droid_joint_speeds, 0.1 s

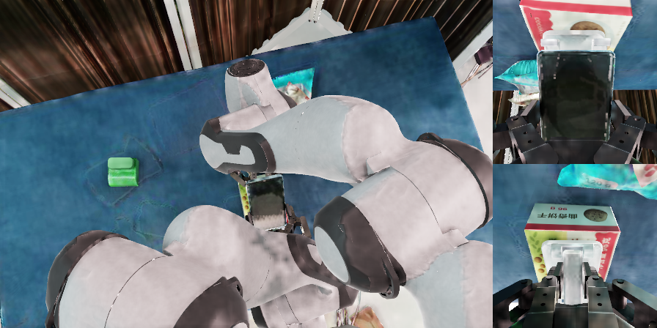R joints 12 56 6 -98 3 125 -32, 469 -64 86, -51 0 -86, 2 -100 -1, 19. L joints -19 50 -29 -135 134 107 -28, 401 -64 132, 85 1 -53, -1 100 0, 73. Camera 252 17 1245, 23 -5 -97, -21 -98 0

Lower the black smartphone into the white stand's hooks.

[0.00, 0.00, 0.00, 0.00, 0.00, 0.00, 0.00, 1.00, 0.01, 0.02, -0.01, 0.01, 0.00, -0.03, 0.01, 0.61]
